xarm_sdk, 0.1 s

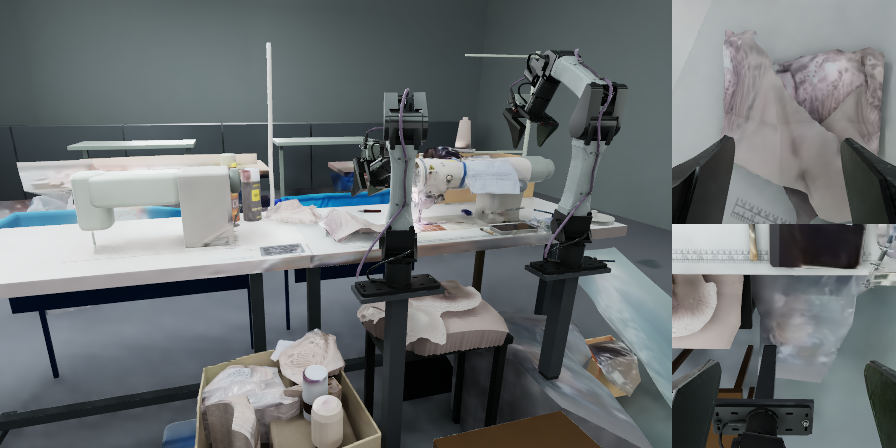R 275 -294 318, 49 0 -87, 2 -100 1, 87. L 405 208 159, 78 38 -49, 37 -92 -12, 64. Camera -827 626 438, 92 -25 -29, -26 -97 0
right.set_servo_cartesian([274.5, -293.6, 317.5, 179.0, -29.2, 1.6])
right.set_gripper_position(850)
left.set_servo_cartesian([404.5, 208.1, 159.4, -166.3, -59.4, 10.0])
left.set_gripper_position(628)

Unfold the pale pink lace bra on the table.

left.set_servo_cartesian([416.1, 201.1, 141.1, -161.6, -65.1, 14.8])
left.set_gripper_position(572)
